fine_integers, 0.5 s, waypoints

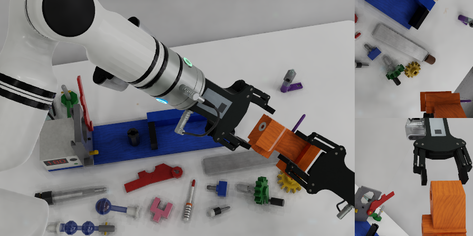R 328 -171 189, 76 65 -4, 58 -64 51, 40. L 345 -92 267, -11 -68 -72, 59 -63 51, 55. Camera 110 55 785, 45 -7 -89, -15 -99 0
32816,-17108,18935,-17663,-12793,-20929,3973,34518,-9168,26728,23153,7039,-4284,5486

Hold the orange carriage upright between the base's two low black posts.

32816,-17106,18922,-17660,-12784,-20941,0,34220,-10949,24696,23271,7010,-4402,5600
